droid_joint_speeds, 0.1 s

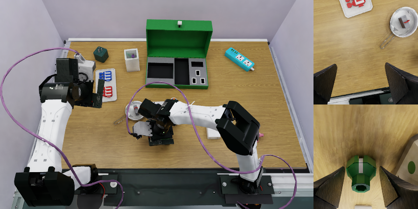R joints 60 115 81 -48 -6 -38, 193 12 17, -3 16 -99, 99 14 0, 58. L joints 0 67 69 -58 6 9, 268 301 203, 56 -9 -82, -15 -99 0, 82. Camera -172 50 947, 49 0 -87, 0 -100 0

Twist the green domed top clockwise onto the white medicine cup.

[-0.04, -0.19, 0.17, -0.39, -0.01, -0.04, 0.29, -0.06, -0.03, -0.06, 0.04, 0.04, 0.06, 0.00]
